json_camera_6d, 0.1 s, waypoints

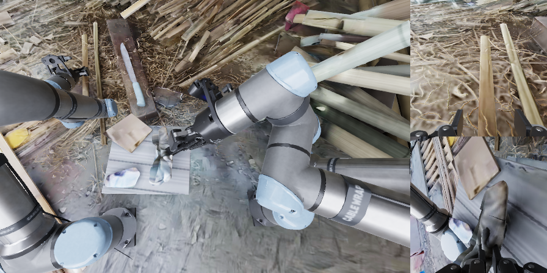R -84 36 421, -75 44 49, 57 6 82, 11. L -628 -331 826, -25 -59 77, 97 -22 14, 60. Camera 765, 7 -34 -94
{"right": {"position": [-0.084, 0.036, 0.421], "rotation": [-0.336, -0.894, 0.297, 0.572, 0.057, 0.818], "gripper": 0.011}, "left": {"position": [-0.628, -0.331, 0.826], "rotation": [-0.083, -0.779, -0.622, 0.966, -0.217, 0.143], "gripper": 0.060}}

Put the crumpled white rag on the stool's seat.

{"right": {"position": [-0.073, 0.042, 0.436], "rotation": [-0.321, -0.895, 0.310, 0.583, 0.072, 0.809], "gripper": 0.000}, "left": {"position": [-0.628, -0.331, 0.826], "rotation": [-0.086, -0.779, -0.622, 0.965, -0.221, 0.144], "gripper": 0.060}}
